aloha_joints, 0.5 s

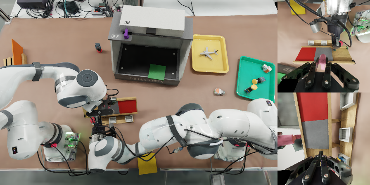R joints 89 65 15 -58 -81 102 -146, 120 275 99, 86 19 -47, -48 -2 -88, 0. L joints -75 -28 8 -159 6 131 103, 147 207 209, 0 0 -100, -9 100 0, 26. Camera -88 16 1042, 35 1 -94, 0 -100 -1
[-1.311, -0.493, 0.147, -2.771, 0.105, 2.279, 1.796, 0.31, 1.546, 1.140, 0.255, -1.017, -1.418, 1.785, -2.540, 0.00]

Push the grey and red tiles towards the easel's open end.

[-1.312, -0.472, 0.149, -2.790, 0.106, 2.319, 1.796, 0.00, 1.539, 1.171, 0.246, -0.993, -1.435, 1.812, -2.534, 0.00]
